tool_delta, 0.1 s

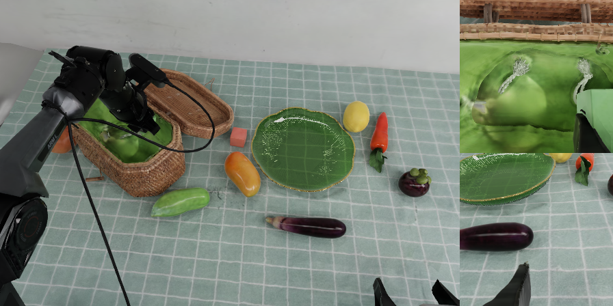R 299 622 152, -1 38 93, 100 9 -3, 99. L -185 579 477, 7 95 30, 76 14 -63, 28. Camera 739, 0 82 57, 100 0 0

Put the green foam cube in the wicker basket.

R500500500 L479481536496490498472
